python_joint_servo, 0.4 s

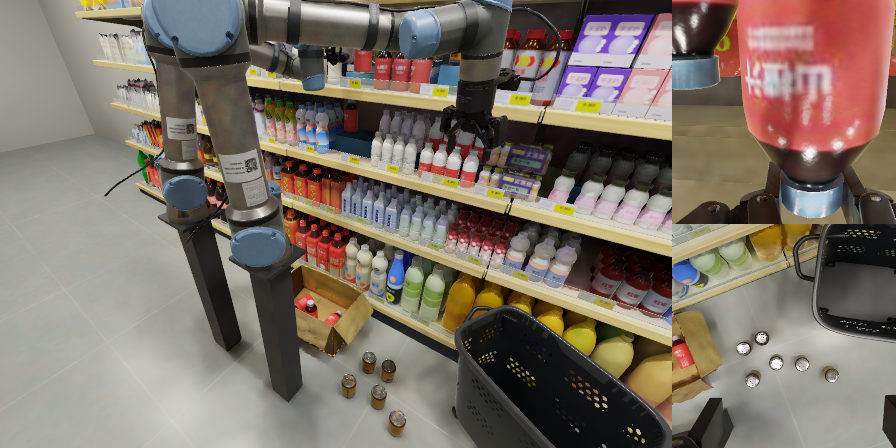R joints -133 -86 -98 -76 94 -24, 284 -630 1052, 16 -6 -98, -34 -94 0, 88. L joints -114 -101 -98 23 107 180, 616 -130 1317, 99 -12 7, 12 99 0, 33. Camera -455 -775 1298, 69 49 -54, 58 -81 0
right.servo_j([-2.329, -1.503, -1.713, -1.335, 1.641, -0.420])
right.gripper.move(0.088)
left.servo_j([-1.984, -1.755, -1.711, 0.393, 1.862, 3.144])
left.gripper.move(0.033)

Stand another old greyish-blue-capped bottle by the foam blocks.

left.servo_j([-1.972, -1.839, -1.704, 0.469, 1.860, 3.144])
left.gripper.move(0.000)
